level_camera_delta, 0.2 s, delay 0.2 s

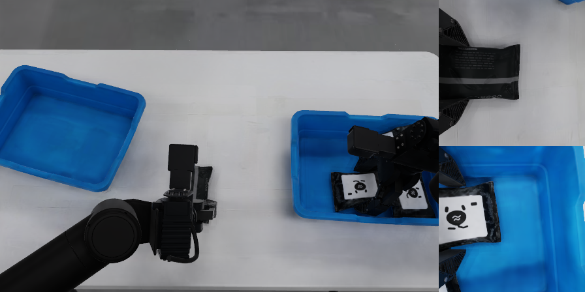R 294 833 331, -27 96 1, 14 3 99, 85. L -63 832 300, 2 89 46, 100 0 -6, 70. Camera 845, 0 89 46, 100 0 0

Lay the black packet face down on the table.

R501501499499500500499 L502501501500500500460
